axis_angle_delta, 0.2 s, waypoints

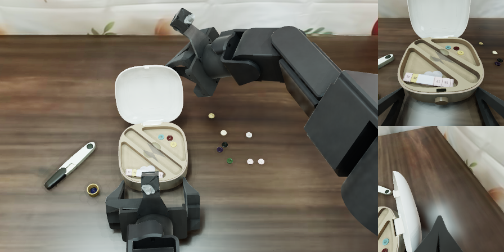R 632 16 102, 30 77 -57, 93 -37 0, 0. L 441 45 25, 92 6 -39, 6 -100 -1, 99. Camera 103 -14 770, 52 0 -85, 0 -100 0

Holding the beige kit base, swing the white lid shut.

right rotation: -0.65 0.15 -0.74 0.1
left position: 0.4 -0.1 -0.5; rotation: -0.54 0.84 0.08 1.1; gripper: 10.0
